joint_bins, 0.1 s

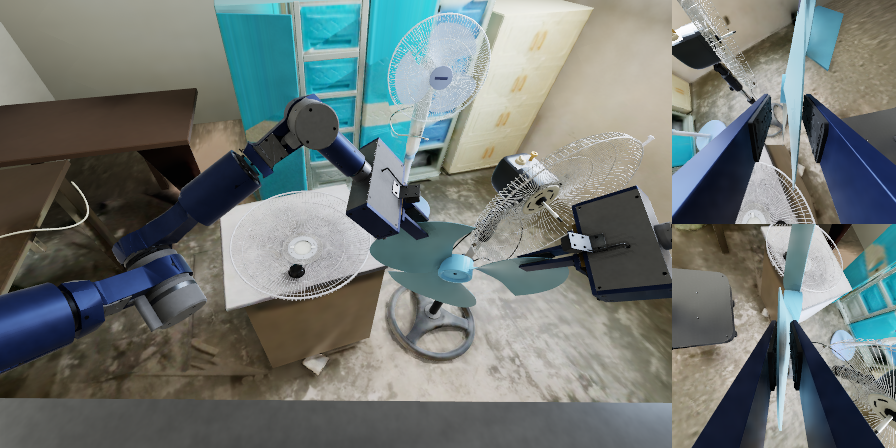R joints -74 52 125 -122 87 126 -59, 434 -358 343, 32 52 -79, 95 -15 28, 9. L joints -144 -116 138 -65 -50 77 40, 502 -163 365, -2 -69 -72, -97 19 -16, 29. Torso joints 506. Base. Camera 117 0 780, 68 0 -73, 0 -100 1

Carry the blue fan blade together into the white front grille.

128 128 128 128 127 127 132 0 128 127 129 129 128 128 130 0 128 128 128 128
